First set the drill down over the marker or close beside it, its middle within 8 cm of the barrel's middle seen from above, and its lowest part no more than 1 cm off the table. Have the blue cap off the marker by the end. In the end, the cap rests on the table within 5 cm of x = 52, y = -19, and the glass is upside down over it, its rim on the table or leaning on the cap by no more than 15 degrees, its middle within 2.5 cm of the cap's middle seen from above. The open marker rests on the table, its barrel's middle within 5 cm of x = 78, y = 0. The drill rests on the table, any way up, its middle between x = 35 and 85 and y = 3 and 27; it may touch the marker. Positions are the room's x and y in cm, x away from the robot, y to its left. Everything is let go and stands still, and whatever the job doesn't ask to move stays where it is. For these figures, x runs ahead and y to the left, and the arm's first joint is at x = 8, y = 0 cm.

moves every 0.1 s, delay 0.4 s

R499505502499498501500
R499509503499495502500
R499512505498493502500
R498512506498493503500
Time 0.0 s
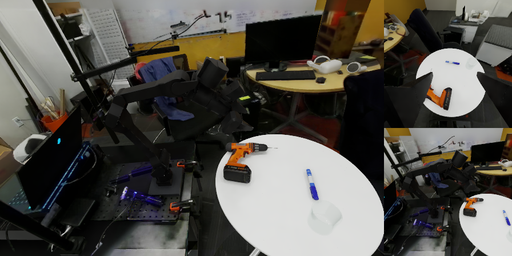C538 R533590365577564495495498400086

R498513506498493503500
R498514505498493503500
R499509503499495502500
R499509503498495502500
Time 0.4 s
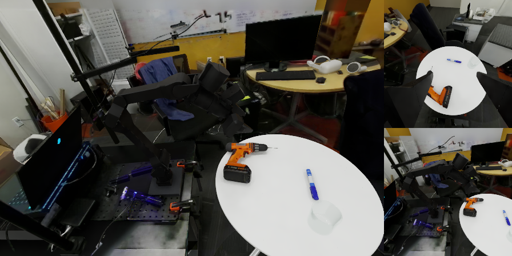C538 R532594366575566499503496400086

R499511504498494502500
R498514506498493503500
R498513506498492503500
R498511504498493502500
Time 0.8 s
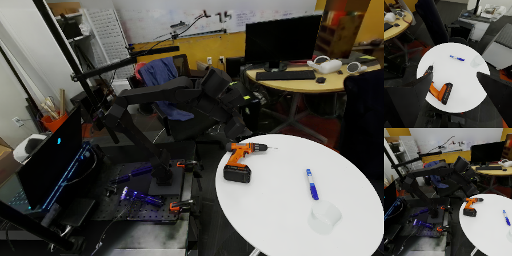C538 R531599368572569505512494401086

R498512504498494502500
R498513505498494503500
R499513505498493503500
R499513506498492502500
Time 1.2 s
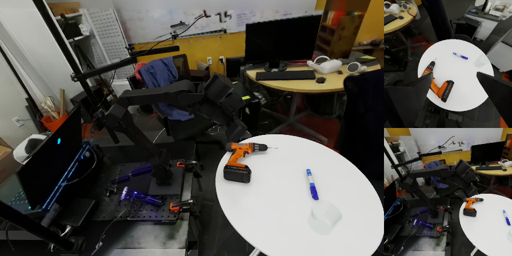C538 R530604371569572510522493403086

R498512506499493502500
R498512504499494502500
R498513505498493503500
R498513505498493503500
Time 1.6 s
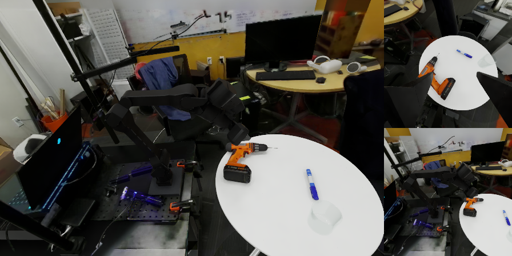C538 R530609373565575514531492405086

R499513505498493503500
R498512505498494503500
R498511505498493502494
R498513505498493502494
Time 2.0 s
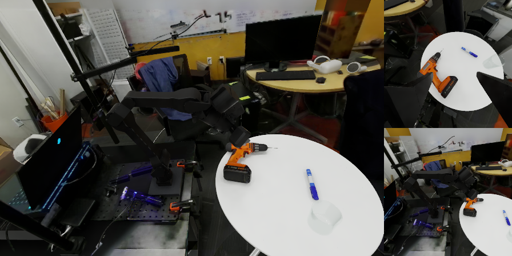C538 R528614375560578519540491409086

R498515505498493503500
R498514505498493503500
R499511505498493502500
R499512505498493503500
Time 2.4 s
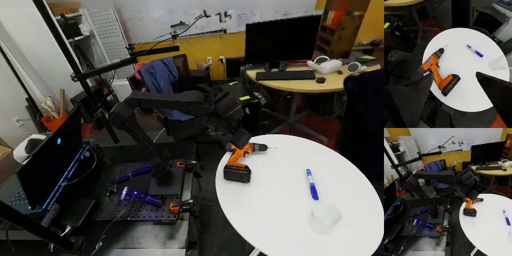C538 R527619377555580522548491413077

R498512505498493503500
R498513505498493503500
R498513505498493502500
R498512505499494502500
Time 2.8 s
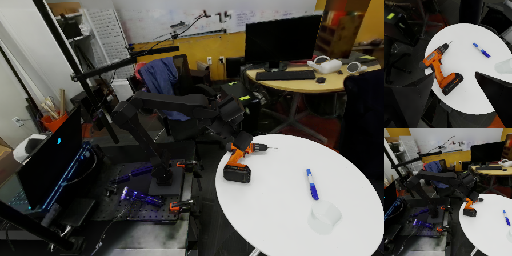C538 R527625379550583525557491418079

R498512504499494502500
R499512505498493503500
R499513505498492503500
R498513506498492503500
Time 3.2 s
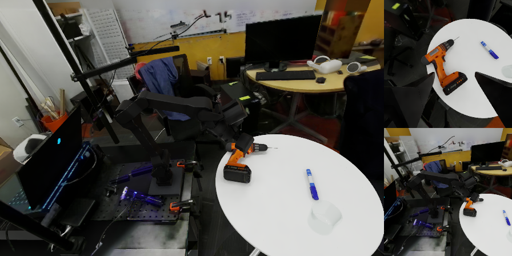C538 R525630381544586528565492424079

R498511504498494502500
R498512504498494502500
R499513504498493502500
R499513505498493503500
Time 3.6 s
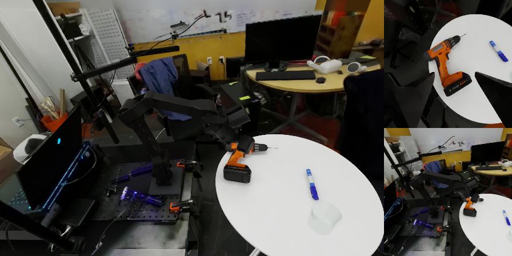C538 R524636383536588530573493432079

R499511504499494502500
R499509504499495502500
R499508503499496502500
R500507503499496501500
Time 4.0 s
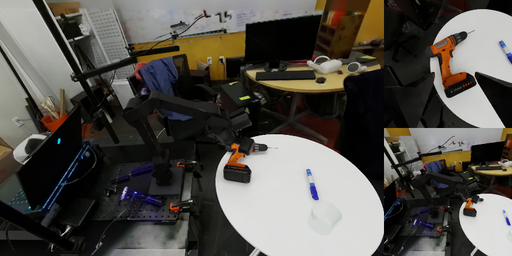C538 R523640384531590531579494439079

R499507503499496501500
R499507502499496501500
R499506502499496501500
R500505502499497501500
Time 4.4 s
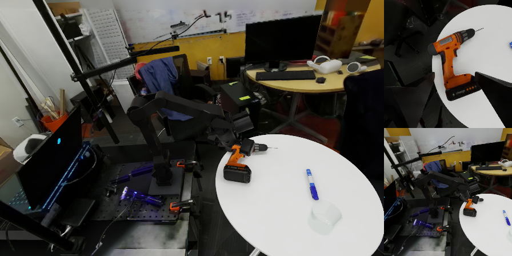C538 R523644386526591532582496443079

R500505502499497501500
R500504501
R500504501499498500500
R500504501499498501500
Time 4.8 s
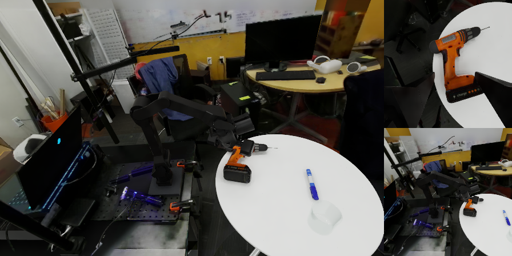C538 R522647387522592532586497448079

R500504501499497501500
R501504501
R500504502500498500500
R500504502500498501500
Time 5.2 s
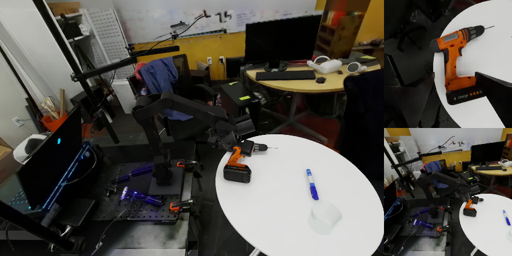C538 R522648387520593531587498450079

R500504502499497501500
R500503501
R500503501499498500500
R500503501
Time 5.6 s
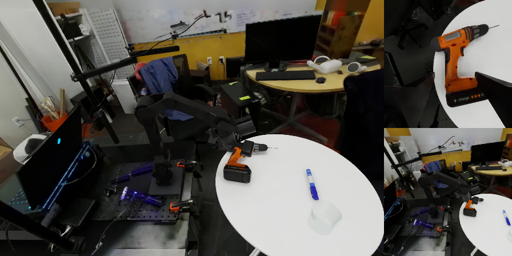C538 R521650388518593532589499454079

hold
hold
hold
hold
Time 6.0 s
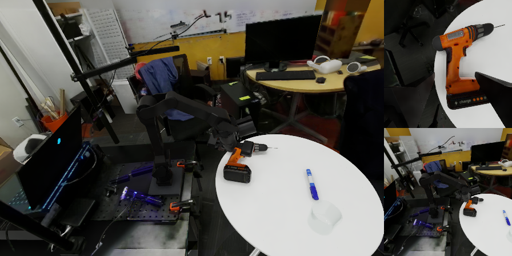C538 R521652389516594531590499456079

hold
R502505501500500500495
R503511502500500500495
R501509502
R501509502
R502512502
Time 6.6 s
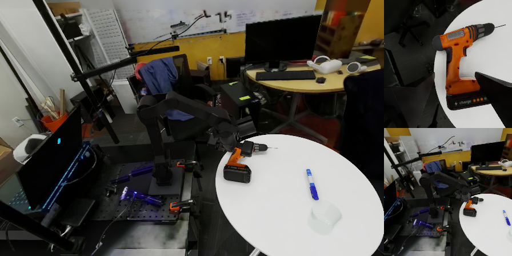C538 R521652389517594531590499456077

R503515503
R502515503
R502513503
R502513503501500500493
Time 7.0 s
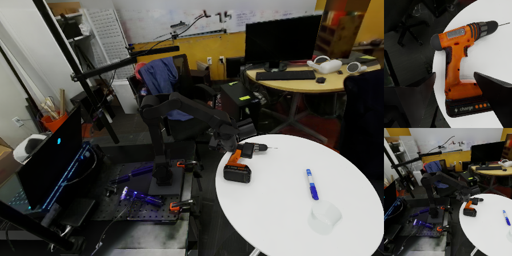C538 R522657390517594531590499456074

R502514503501500500493
R501515503
R502513503
R501512503
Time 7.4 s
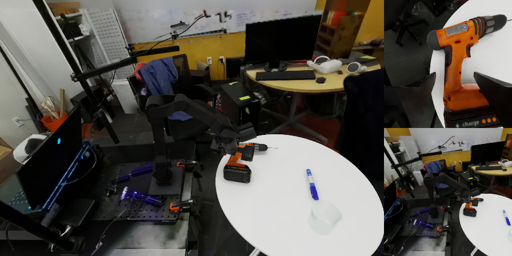C538 R523662391517594531590499456068

R501510502
R500506501
R500502501
R500500500500500500460
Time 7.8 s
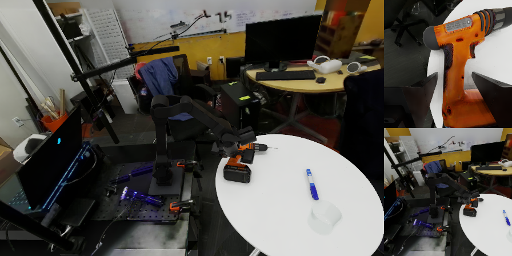C538 R524668392517593532590499456067

R501500500500500500460
R500500500500500500460
R501498501500500500461
R499499501500500500461
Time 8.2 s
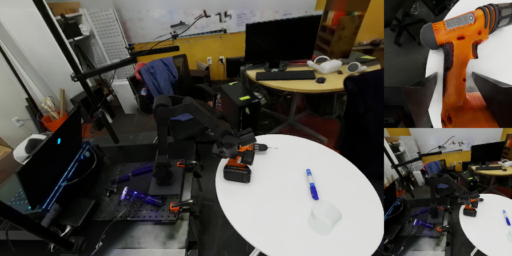C538 R523669392517593532590499456046

R500500500500500500461
R500495500
R501489500
R501478500500500499490
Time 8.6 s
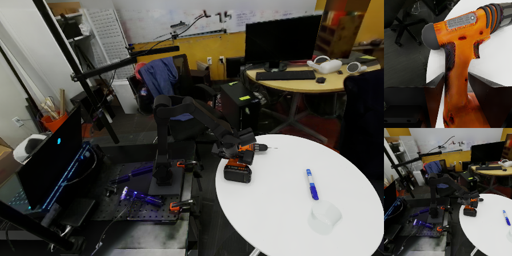C538 R523669392516594532590500456040

R504467501
R506469501501500496490
R506477501501499497490
R504488501
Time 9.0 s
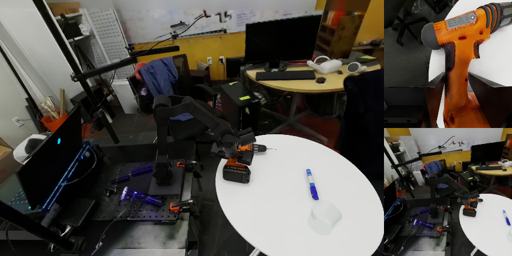C538 R521667392513594530590502455040

R504492501
R504495502
R503495502
R503495502
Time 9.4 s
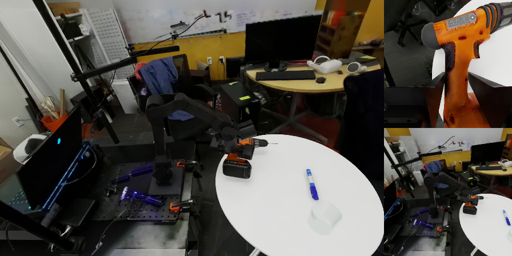C538 R522659392514594530590501456040

R503496501
R502497500
hold
hold
hold
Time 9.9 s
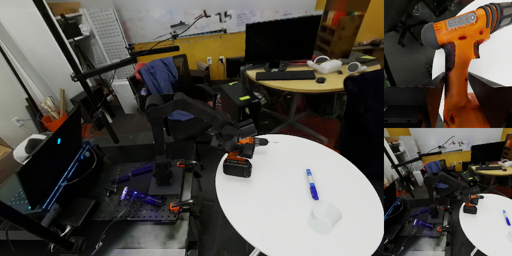C538 R523658392515594531590500456040

hold
R506500499500502500490
R512499497500503500490
R513498497500503499490
R512498496500503499490
R513498496500504500490
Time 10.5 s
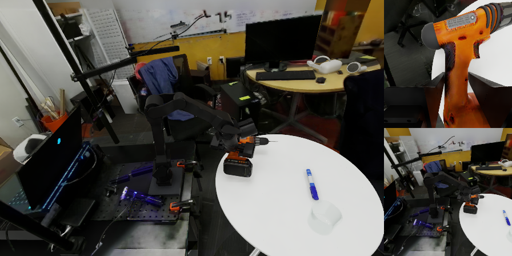C538 R524658392516594531590500456040

R515498497500504500490
R515498496500504500490
R515499495500504500490
R515498496500504500490
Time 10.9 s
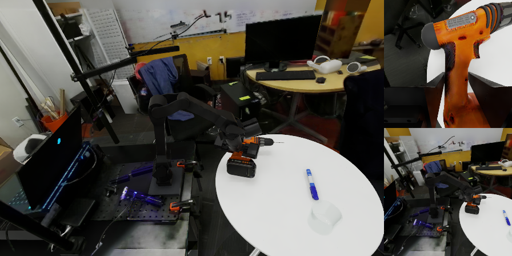C538 R529657391518594530588499452040

R512498497500503500490
R513498497500503499490
R513499496500503500490
R515498496500504500490
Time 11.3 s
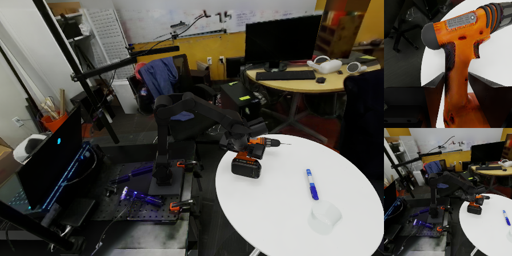C538 R535657389519594529585499447040

R516498496500504500490
R515498496500504500490
R515498496500504499490
R515498496500504499490
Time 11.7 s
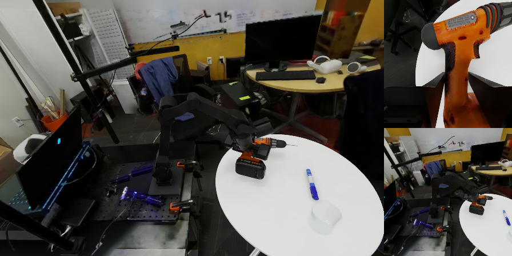C538 R540657388520594529582499443040

R510498497
R510499497500502500490
R513498496500503500490
R515498496500504500490
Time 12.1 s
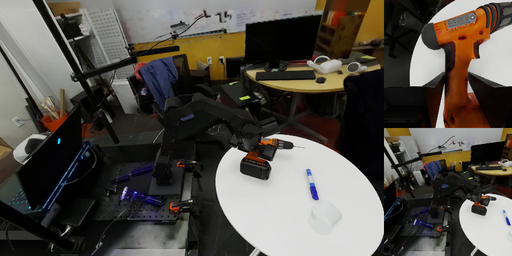C538 R546657387522594527579499439040

R515498496500505499490
R515498496500504499490
R515498496500504500490
R516498495500504500490
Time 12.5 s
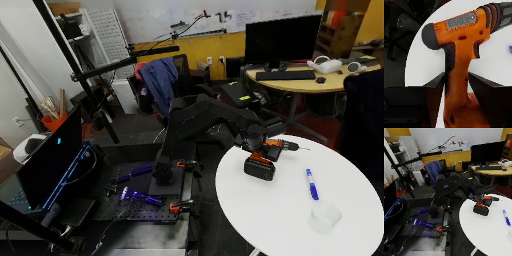C538 R551657386523594527576500435040

R511498497
R510499497500503499490
R512499496500503499490
R515499496500504500490
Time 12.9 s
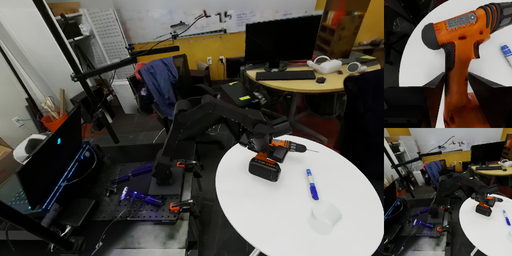C538 R557657384524594525573500431040

R516498496499504499490
R516499496499504499490
R515499495500504500490
R515499496500504500490
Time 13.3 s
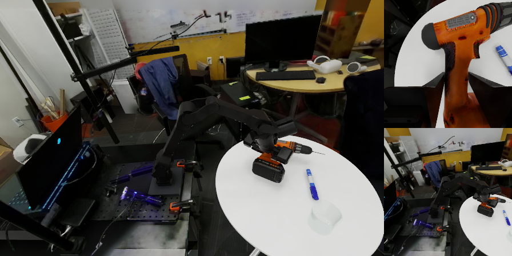C538 R561657383525594525570500429040

R510498496
R510498497500503499490
R513500497500503499490
R515500496500504499490
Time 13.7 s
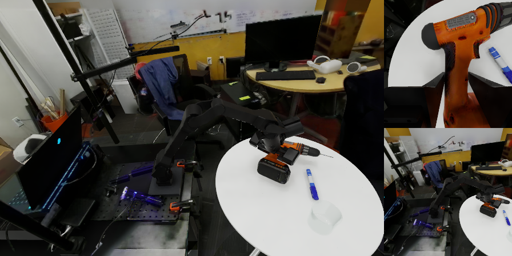C538 R567658382526594523566500425040

R515500495500504499490
R516500495500504499490
R516500496500504500490
R514499496500504499490
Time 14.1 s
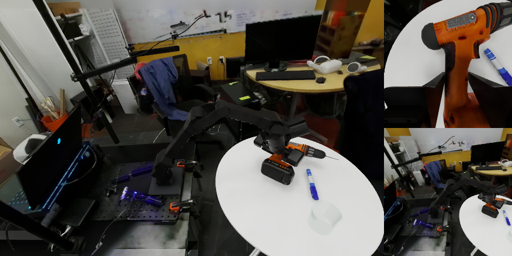C538 R572659381528594522563500422040

R511502496
R510505497500502499490
R509506497
R508504497499502500490
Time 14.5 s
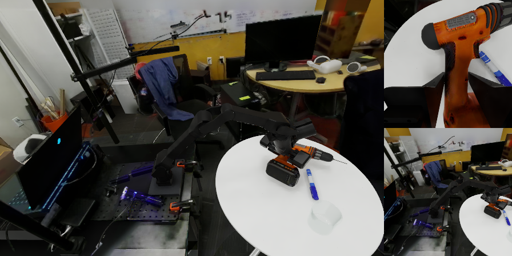C538 R577660379528594521559500419040

R508503498499502499490
R507502497
R505501498
R503501499
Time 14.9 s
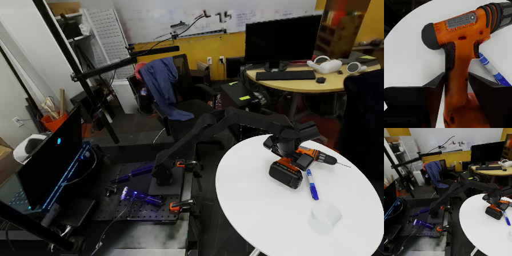C538 R580664378528594520557500418040

R502502499
R501503500500501500490
R501503499
R501502500
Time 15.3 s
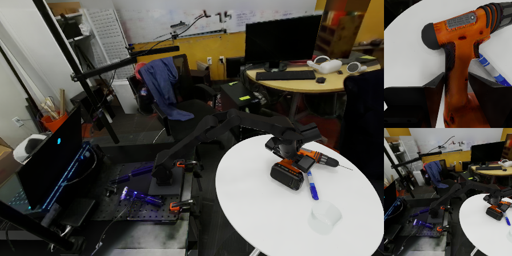C538 R581665378529594519556500417040

R501501499
R502501499
R501502499
R501502499
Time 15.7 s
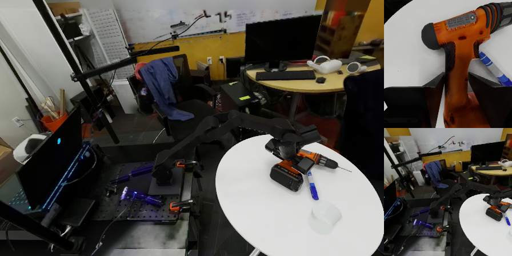C538 R581668378528594519556500417040

R501502499
R500502499
R499504499
R499504499
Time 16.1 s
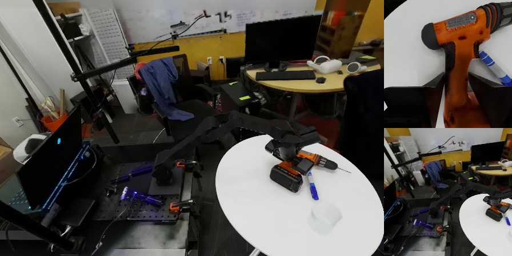C538 R581669378528594519556500417040

R499505499500500501490
R499504499
R499503500
R499503500500500501519
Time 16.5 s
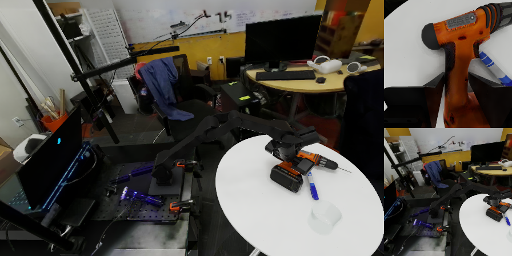C538 R582669378530594519556499417040

R499503500500500501519
R499503500499500501519
R498504500
R497505499
